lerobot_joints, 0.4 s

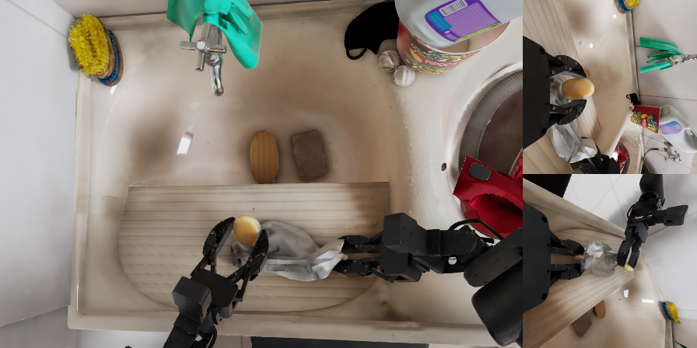R joints 4 -38 31 -122 -13 38 53, 234 8 -16, -10 84 -53, 94 -9 -32, 15. L joints 54 27 -3 -141 16 20 3, 279 165 15, 80 -32 -51, -34 -94 5, 54. Camera 299 -1 850, 10 17 -98, 2 -99 -16
{"right_j1.pos": 4.1, "right_j2.pos": -37.9, "right_j3.pos": 30.8, "right_j4.pos": -122.0, "right_j5.pos": -12.7, "right_j6.pos": 37.8, "right_j7.pos": 53.5, "right_grip.pos": 14, "left_j1.pos": 54.0, "left_j2.pos": 27.4, "left_j3.pos": -2.8, "left_j4.pos": -141.4, "left_j5.pos": 15.5, "left_j6.pos": 19.9, "left_j7.pos": 2.9, "left_grip.pos": 51}

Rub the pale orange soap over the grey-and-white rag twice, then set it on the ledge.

{"right_j1.pos": 4.1, "right_j2.pos": -37.9, "right_j3.pos": 30.8, "right_j4.pos": -122.0, "right_j5.pos": -12.7, "right_j6.pos": 37.8, "right_j7.pos": 53.5, "right_grip.pos": 13, "left_j1.pos": 53.9, "left_j2.pos": 27.4, "left_j3.pos": -2.8, "left_j4.pos": -141.9, "left_j5.pos": 15.8, "left_j6.pos": 20.9, "left_j7.pos": 3.0, "left_grip.pos": 12}
